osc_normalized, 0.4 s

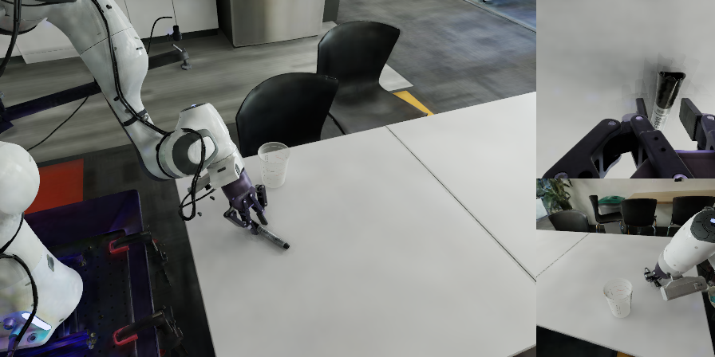R 474 73 23, 27 -45 -85, 86 51 0, 36. Camera 297 -445 761, 26 65 -71, 93 -36 1

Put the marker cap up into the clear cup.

[0.001, 0.003, 0.018, 0.000, -0.002, -0.002, 0.99]
